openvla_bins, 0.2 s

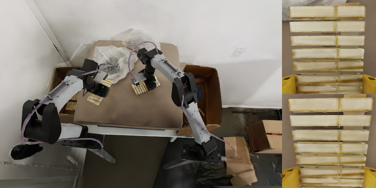R 28 -60 995, -15 56 82, -44 -78 45, 72. L -232 -23 907, 12 19 97, 91 37 -18, 72. Camera 1281, 2 -46 -89

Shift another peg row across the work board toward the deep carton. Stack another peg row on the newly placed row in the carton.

104 140 120 128 149 167 177 94 110 136 129 101 75 181
